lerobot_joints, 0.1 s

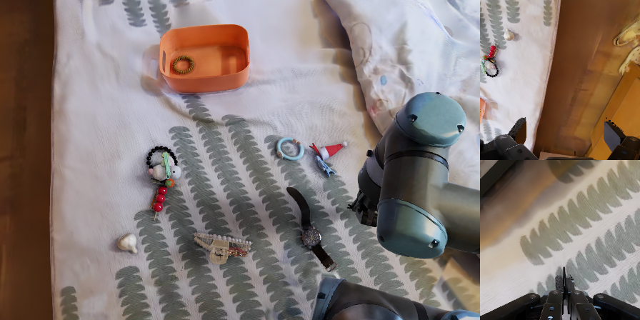R joints 51 -113 151 -126 -90 -92, 261 -303 52, -4 2 -100, -80 60 5, 6. L joints 72 -126 111 -103 -82 -14, 375 321 430, 48 1 -88, 1 100 2, 88. Camera 144 3 760, 39 -17 -91, -39 -92 0
{"right_j1.pos": 50.8, "right_j2.pos": -113.4, "right_j3.pos": 151.1, "right_j4.pos": -126.1, "right_j5.pos": -90.5, "right_j6.pos": -91.7, "right_grip.pos": 7, "left_j1.pos": 72.5, "left_j2.pos": -126.1, "left_j3.pos": 111.1, "left_j4.pos": -102.8, "left_j5.pos": -81.7, "left_j6.pos": -14.0, "left_grip.pos": 100}

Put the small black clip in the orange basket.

{"right_j1.pos": 56.5, "right_j2.pos": -113.4, "right_j3.pos": 143.4, "right_j4.pos": -119.5, "right_j5.pos": -90.2, "right_j6.pos": -84.9, "right_grip.pos": 0, "left_j1.pos": 72.5, "left_j2.pos": -126.1, "left_j3.pos": 111.1, "left_j4.pos": -102.8, "left_j5.pos": -81.7, "left_j6.pos": -14.0, "left_grip.pos": 100}
